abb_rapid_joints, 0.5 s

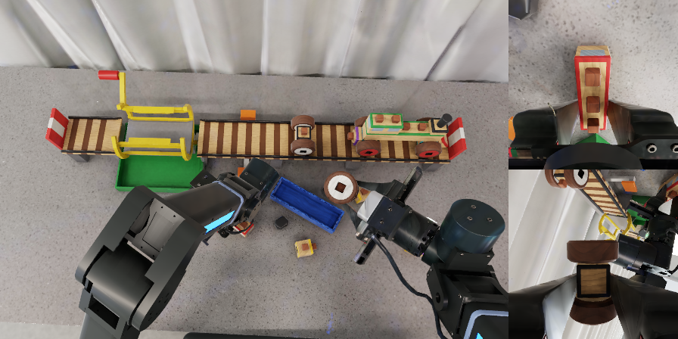R joints -5 76 21 26 -48 -45, 317 -146 252, 64 69 -33, -77 53 -36, 31. L joints -35 134 73 -27 -15 -82, 337 66 23, 17 19 -97, -74 67 0, 31. Camera 150 3 845, 33 1 -94, -1 -100 -1
T_ROB_R: MoveAbsJ [-4.8,76.2,21.3,25.8,-48.2,-44.9], vmax, fine, tool0;
T_ROB_R: g_MoveTo 31.3;
T_ROB_L: MoveAbsJ [-34.9,133.7,73.0,-27.3,-15.4,-82.4], vmax, fine, tool0;
T_ROB_L: g_MoveTo 31.2;

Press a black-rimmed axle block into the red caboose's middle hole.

T_ROB_R: MoveAbsJ [-4.8,81.8,29.6,18.3,-53.7,-53.6], vmax, fine, tool0;
T_ROB_R: g_MoveTo 0.4;
T_ROB_L: MoveAbsJ [-34.0,126.4,71.9,-29.7,-12.3,-79.9], vmax, fine, tool0;
T_ROB_L: g_MoveTo 0.0;
